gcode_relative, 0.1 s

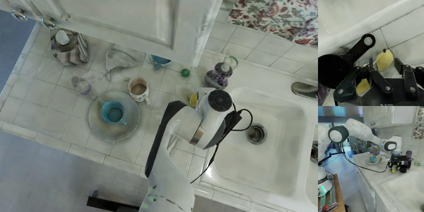R 671 -301 239, 0 0 -100, -84 54 0, 56. Camera 489 -162 1191, 22 4 -97, 19 -98 0

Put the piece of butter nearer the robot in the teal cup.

G91 G1 X0.0 Y0.0 Z-1.0 A0.0 B0.0 C0.0 S56.4
